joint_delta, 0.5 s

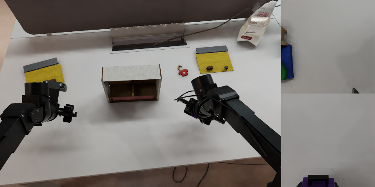R joints 12 118 94 -48 5 45, 453 -220 52, 27 -3 -96, -54 -83 -13, 27. L joints -1 114 89 -33 -5 12, 499 290 77, 50 4 -87, -19 -97 -16, 67. Camera 155 7 756, 50 -3 -87, -8 -100 0

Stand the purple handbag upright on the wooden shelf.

R543458421622558460473 L609572662318599589499
